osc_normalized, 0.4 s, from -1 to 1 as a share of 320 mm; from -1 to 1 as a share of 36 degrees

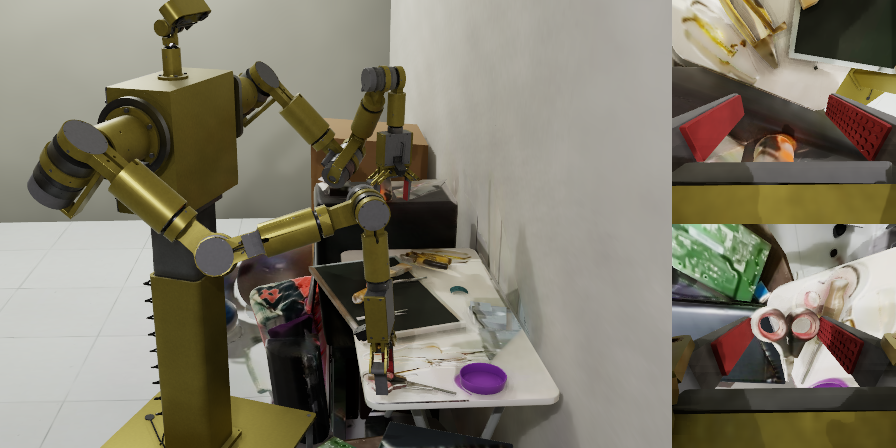R 611 -301 38, 8 2 -100, -13 99 1, 68. L 413 425 156, -2 -1 -100, -70 -71 2, 83. Camera 983 -1618 864, -32 88 -34, 94 34 0

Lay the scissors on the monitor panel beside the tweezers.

[0.002, 0.003, 0.049, -0.007, -0.001, -0.001, 0.33, 0.000, 0.000, 0.000, 0.000, 0.000, 0.000, -1.00]
